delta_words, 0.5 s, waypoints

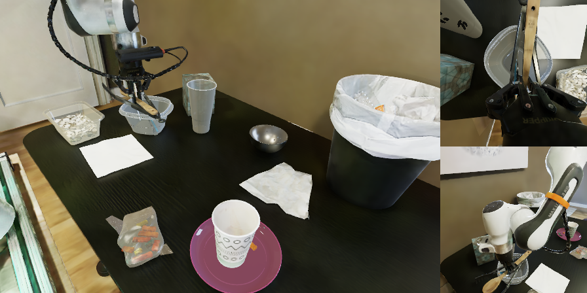R -270 401 872, 8 99 -10, -81 0 -58, 16. Camera 498, 3 56 83, 100 -5 0

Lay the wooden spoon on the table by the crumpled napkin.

R left 1 up 82 near 1 tipaway 0 close 16
